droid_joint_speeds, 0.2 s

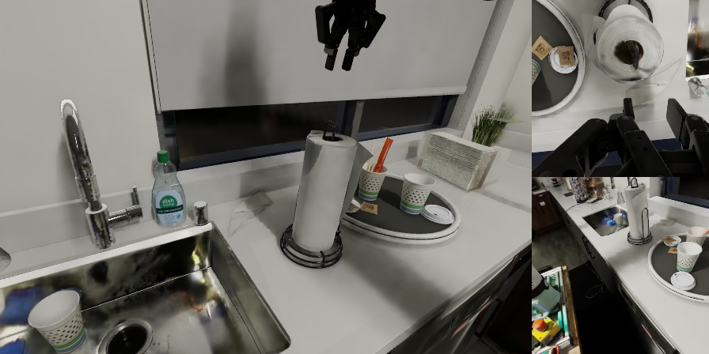R joints 7 11 13 -75 -6 96 20, 626 192 463, 17 0 -99, 2 100 0, 35. Camera 172 538 475, 82 -37 -43, -39 -92 5

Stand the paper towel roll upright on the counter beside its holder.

[-0.10, -0.38, -0.03, -0.76, 0.09, 0.63, -0.03, 0.43]
